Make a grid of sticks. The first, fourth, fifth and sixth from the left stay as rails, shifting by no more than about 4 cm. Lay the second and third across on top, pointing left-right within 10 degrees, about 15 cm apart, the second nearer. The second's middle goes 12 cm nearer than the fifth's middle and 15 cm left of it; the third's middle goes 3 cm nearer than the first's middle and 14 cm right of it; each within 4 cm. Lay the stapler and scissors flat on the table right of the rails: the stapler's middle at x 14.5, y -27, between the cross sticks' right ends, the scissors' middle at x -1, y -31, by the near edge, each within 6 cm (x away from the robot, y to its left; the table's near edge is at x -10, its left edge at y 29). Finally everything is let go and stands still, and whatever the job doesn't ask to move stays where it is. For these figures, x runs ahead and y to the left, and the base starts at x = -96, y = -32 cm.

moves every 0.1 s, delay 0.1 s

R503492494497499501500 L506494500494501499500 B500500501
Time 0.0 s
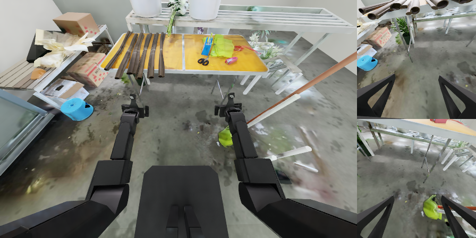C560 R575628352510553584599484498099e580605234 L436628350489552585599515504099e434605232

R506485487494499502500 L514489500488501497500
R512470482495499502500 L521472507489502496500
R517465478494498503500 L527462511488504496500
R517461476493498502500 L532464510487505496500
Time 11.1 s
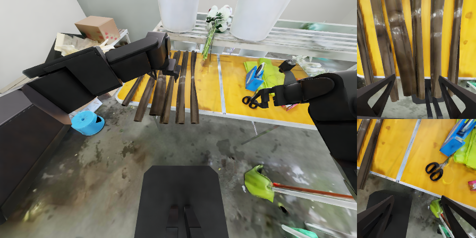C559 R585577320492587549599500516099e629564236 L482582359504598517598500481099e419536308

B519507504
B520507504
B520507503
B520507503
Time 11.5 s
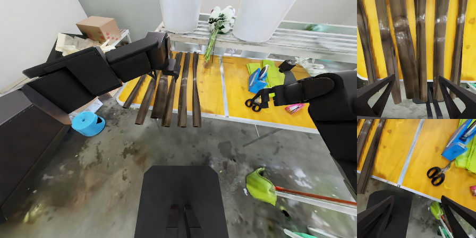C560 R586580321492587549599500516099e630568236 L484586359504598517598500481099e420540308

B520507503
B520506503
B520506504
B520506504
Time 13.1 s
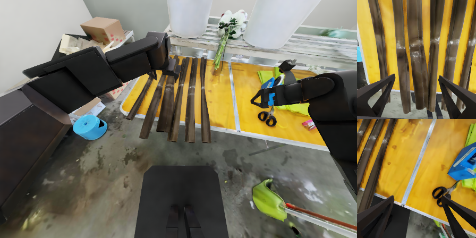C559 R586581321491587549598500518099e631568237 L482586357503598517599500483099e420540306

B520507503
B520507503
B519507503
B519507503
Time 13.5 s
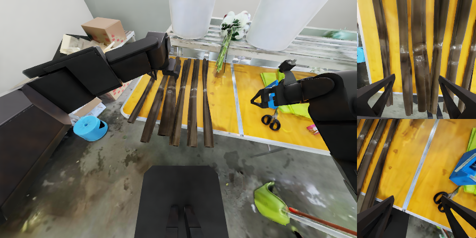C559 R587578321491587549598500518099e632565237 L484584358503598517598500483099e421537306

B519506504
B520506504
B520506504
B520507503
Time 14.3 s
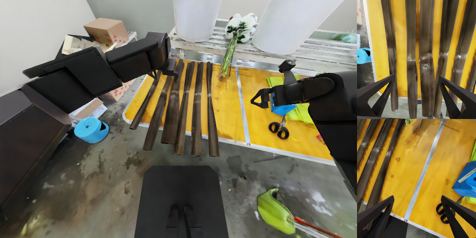C559 R587583321492587549599500517099e631570236 L484589359504598517598500482099e421542308

B520506504
B520506504
B515505502
B510504501
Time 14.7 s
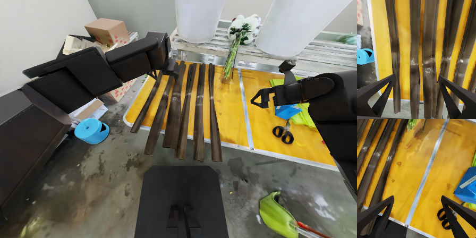C560 R585581319492587549598500517099e629568235 L481586356503598517598500483099e419540305

B506502501
hold
hold
hold
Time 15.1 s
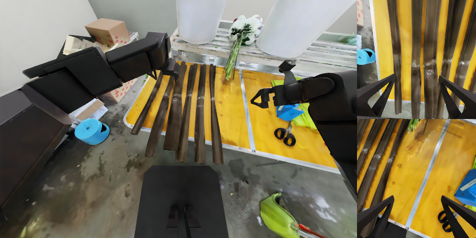C560 R589580318493587549599500515099e632567233 L487586358504598517598500480099e423540308

hold
R504502497499493500500
R508504494498487499500
R523506492496487496500e526456482
R523509492495486497500e527447484
R528511490494485493500
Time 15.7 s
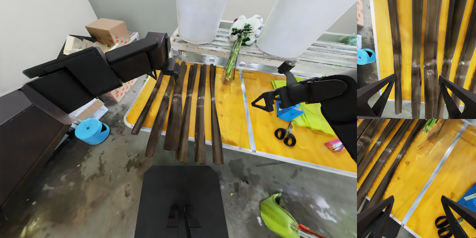C560 R589580316481587546593501537099e637559229 L487586358504598517598500480099e423540308

R520515489493484497500
R520515491494485498500e511465495
R523511492495486496500e511463498
R526511491494485494500
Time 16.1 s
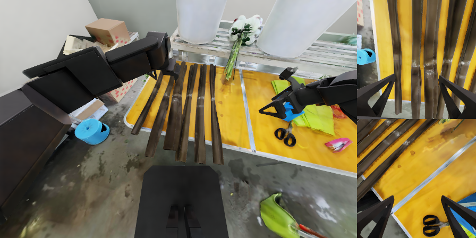C560 R594583312473590535579500561099e643544226 L487586358504598517598500480099e423540308

R519510493496484497500
R519508496497486497500
R521506496497485496500
R520505496498485496500e502488508
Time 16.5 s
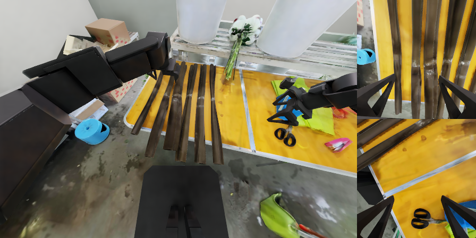C560 R599587307470593522559500581099e644537227 L487586358504598517598500480099e423540308

R520506496498486496500e501489509
R522506494497484495500
R522507496498485495500
R519508497499486496500
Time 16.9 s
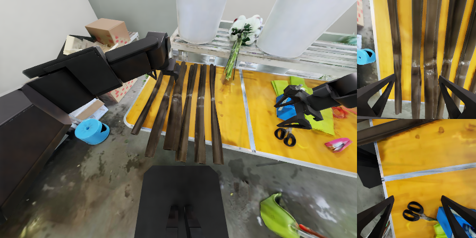C560 R604589304469594512537500593099e645535229 L487586358504598517598500480099e423540308

R515510496499484496500
R513510497499484497500e498500512
R514509497499484497500e499499511
R516507494499484495500
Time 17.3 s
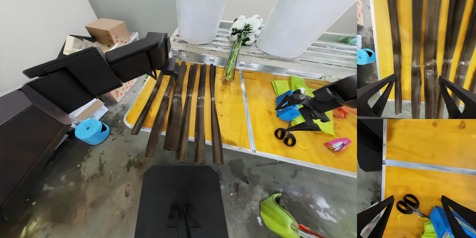C560 R610592300473596502508500600099e644535234 L487586358504598517598500480099e423540308

R515507496500484496500
R511508497501483498500
R515497490501480495500e504462503
R515497487502478494500e503471498
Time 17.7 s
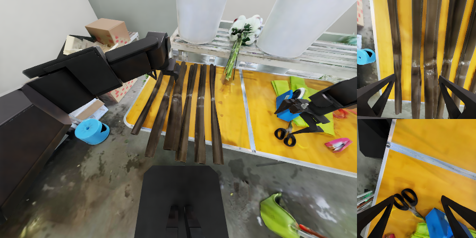C560 R617596299477597496486500599099e644529237 L486586358504598517598500480099e423540308

R504502485500477497500
R503506485500478496500
R508505486500480495500
R511505485500481496500
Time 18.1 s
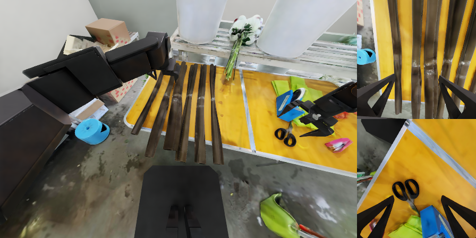C560 R621598295485599493457499590099e645520237 L487586358504598517598500480099e423540308

R511505487501481496500
R513505486501481496500
R512505487502482497500
R509510488501489497500
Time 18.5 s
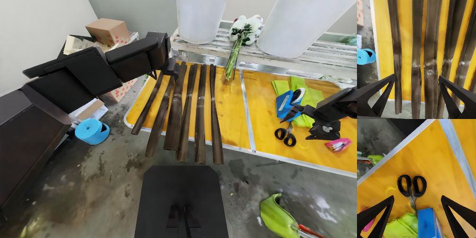C560 R626600292491599493433499574099e645516234 L487586358504598517598500480099e423540308

R504515487499496498500
R499518488498497500500
R499516488498498500500
R501513490
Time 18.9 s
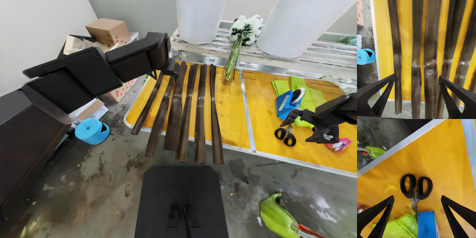C560 R628604290494600495427499568099e646515233 L487586358504598517598500480099e423540308

R501511491498499500500
R501510491
R502510492498499500500
R501510492
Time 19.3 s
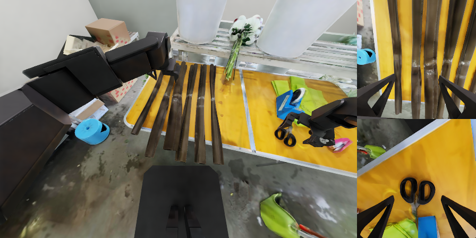C560 R627607288494600495425499566099e646515233 L487586358504598517598500480099e423540308

R503510492
R503507494
R504505494
R503504496
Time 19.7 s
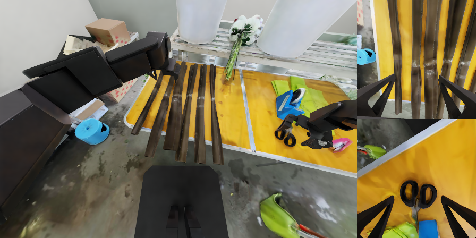C560 R627609287494600494425499566099e646516233 L487586358504598517598500480099e423540308

R503504496
R503504495
R503504496
R502503496
R501502498
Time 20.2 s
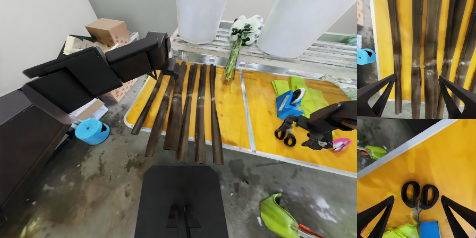C560 R628610287494600494425500566099e646516233 L487586358504598517598500480099e423540308

hold
hold
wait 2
R500501503
R500503505
